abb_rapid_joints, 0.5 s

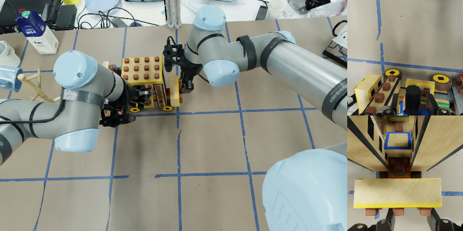R joints 103 -59 87 -122 -77 -77, 619 -25 103, 0 25 -97, 100 1 0, 46. L joints -98 -96 -116 -41 80 168, 517 117 172, 26 -22 -94, -1 97 -23, 40. Camera 177 -20 802, 42 4 -91, -2 -100 -5
T_ROB_R: MoveAbsJ [103.2,-58.9,86.8,-122.2,-77.0,-77.0], vmax, fine, tool0;
T_ROB_R: g_MoveTo 45.6;
T_ROB_L: MoveAbsJ [-98.0,-96.0,-116.2,-40.6,79.6,168.4], vmax, fine, tool0;
T_ROB_L: g_MoveTo 39.8;

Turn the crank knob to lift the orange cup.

T_ROB_R: g_MoveTo 5.4;
T_ROB_L: MoveAbsJ [-98.2,-97.0,-116.4,-39.4,79.7,168.2], vmax, fine, tool0;
T_ROB_L: g_MoveTo 40.0;
